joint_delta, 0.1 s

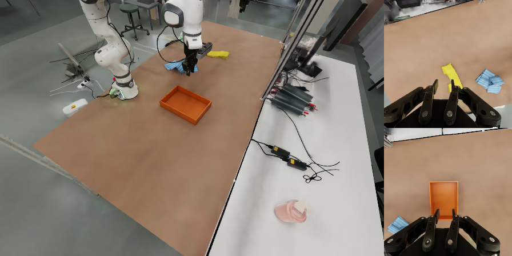R joints 1 -7 6 -116 1 109 11, 514 -451 342, 1 -2 -100, -5 -100 2, 40. L joints -6 -5 -5 -101 -1 94 4, 522 436 424, -3 -3 -100, -24 -97 4, 40. Camera 873 -1142 877, -24 53 -81, 88 48 5

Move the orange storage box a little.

R525508533396510615563501 L461381469314484580538500
